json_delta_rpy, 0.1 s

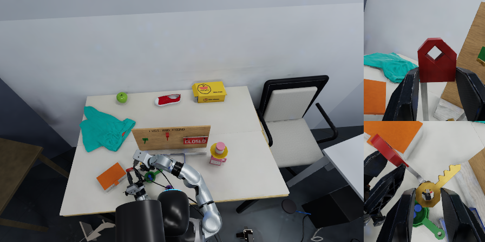R 324 167 165, 27 59 -77, 92 -38 3, 27. L 297 227 133, 86 39 33, 27 -89 36, 36. Camera -82 -23 1177, 55 -2 -84, -5 -100 -1

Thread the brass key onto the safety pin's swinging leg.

{"right": {"position": {"x": 0.6, "y": 0.6, "z": -2.4}, "grip": 0.20}, "left": {"grip": 0.31}}
